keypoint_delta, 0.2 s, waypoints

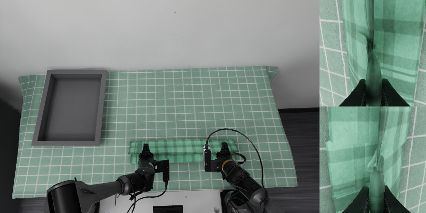R 253 976 177, 0 87 49, -4 -49 87, 12. L -53 973 172, -3 87 50, 1 50 -87, 11. Camera 1046, 0 93 38, 100 0 0

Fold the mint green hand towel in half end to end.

R502505490499490521501499500 L498506492502489520502499499
